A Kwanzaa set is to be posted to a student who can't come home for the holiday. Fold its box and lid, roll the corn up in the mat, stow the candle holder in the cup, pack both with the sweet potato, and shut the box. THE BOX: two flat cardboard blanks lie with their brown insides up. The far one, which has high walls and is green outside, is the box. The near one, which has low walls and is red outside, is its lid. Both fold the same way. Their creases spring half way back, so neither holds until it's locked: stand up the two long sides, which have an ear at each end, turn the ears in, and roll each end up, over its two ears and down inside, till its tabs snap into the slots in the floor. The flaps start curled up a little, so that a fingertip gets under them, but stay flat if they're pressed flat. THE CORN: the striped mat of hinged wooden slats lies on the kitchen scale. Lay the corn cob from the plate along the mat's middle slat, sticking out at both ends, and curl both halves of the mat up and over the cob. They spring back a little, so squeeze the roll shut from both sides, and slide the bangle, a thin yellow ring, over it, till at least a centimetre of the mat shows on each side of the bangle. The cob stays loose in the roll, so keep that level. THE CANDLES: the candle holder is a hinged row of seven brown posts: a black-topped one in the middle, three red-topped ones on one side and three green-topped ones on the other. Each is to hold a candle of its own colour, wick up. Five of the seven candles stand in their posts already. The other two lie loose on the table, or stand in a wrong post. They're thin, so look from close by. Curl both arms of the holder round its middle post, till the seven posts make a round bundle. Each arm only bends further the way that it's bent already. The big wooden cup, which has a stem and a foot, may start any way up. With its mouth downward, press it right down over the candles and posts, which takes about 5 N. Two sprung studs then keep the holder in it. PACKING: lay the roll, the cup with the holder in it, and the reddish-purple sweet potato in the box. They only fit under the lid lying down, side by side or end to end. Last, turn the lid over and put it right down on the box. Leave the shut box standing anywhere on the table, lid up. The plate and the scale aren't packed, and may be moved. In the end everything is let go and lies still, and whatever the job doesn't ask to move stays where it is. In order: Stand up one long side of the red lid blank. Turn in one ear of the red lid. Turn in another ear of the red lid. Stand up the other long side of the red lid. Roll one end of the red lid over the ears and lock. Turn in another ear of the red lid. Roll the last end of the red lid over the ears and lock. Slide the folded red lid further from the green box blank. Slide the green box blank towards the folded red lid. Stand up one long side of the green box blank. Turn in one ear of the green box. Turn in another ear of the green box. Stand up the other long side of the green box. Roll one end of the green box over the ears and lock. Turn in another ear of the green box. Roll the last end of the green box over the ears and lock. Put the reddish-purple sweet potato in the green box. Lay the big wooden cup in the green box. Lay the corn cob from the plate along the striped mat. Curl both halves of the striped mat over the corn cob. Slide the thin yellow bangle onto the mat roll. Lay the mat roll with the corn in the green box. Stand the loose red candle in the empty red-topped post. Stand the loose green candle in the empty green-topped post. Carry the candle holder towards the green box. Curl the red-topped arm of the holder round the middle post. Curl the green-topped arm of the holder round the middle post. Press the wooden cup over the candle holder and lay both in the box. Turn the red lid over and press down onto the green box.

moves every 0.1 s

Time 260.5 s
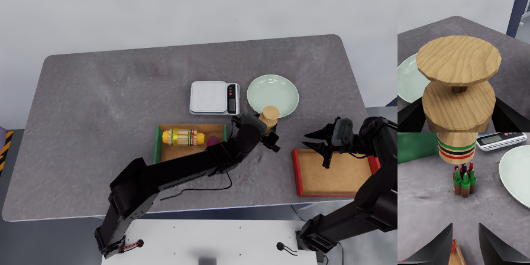C565 R582695327426559533541500591026 L551682343562535570575499434057

L506498506503499495490
L505500505503499496490
L504501504503499497490
L504501504502499497490
